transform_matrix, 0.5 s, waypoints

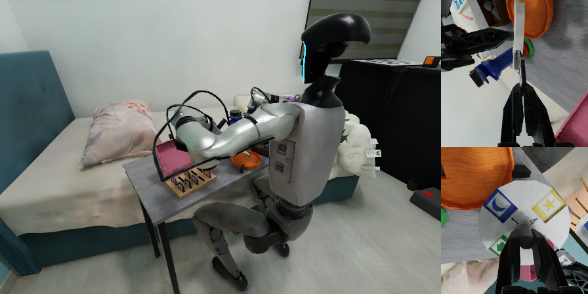R 225 40 207, -4 52 -85, -67 62 41, 15. L 236 129 251, 29 -75 -60, 15 65 -74, 3. Camera -272 501 563, 70 -51 -49, -59 -81 0
right matrix: -0.743 -0.668 -0.037 0.225 -0.585 0.622 0.520 0.040 -0.324 0.408 -0.853 0.207; gripper: 0.015
left matrix: -0.945 0.155 0.290 0.236 -0.122 0.653 -0.747 0.129 -0.305 -0.741 -0.598 0.251; gripper: 0.003

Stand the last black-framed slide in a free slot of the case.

right matrix: -0.743 -0.669 -0.038 0.225 -0.586 0.621 0.520 0.040 -0.324 0.409 -0.853 0.207; gripper: 0.000
left matrix: -0.937 -0.009 0.350 0.235 -0.114 0.953 -0.279 0.193 -0.331 -0.302 -0.894 0.207; gripper: 0.000
